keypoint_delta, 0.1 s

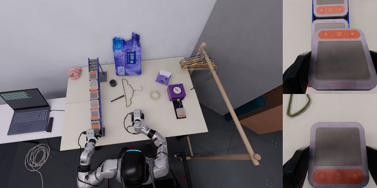R -47 1099 327, -2 65 76, 100 -3 5, 70. L -361 1032 180, -9 59 80, 100 1 10, 70. Camera 1145, -1 91 42, 100 2 0

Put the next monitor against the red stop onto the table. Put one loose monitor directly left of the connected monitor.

R561490501503498498478502502 L528493510520496490546498516
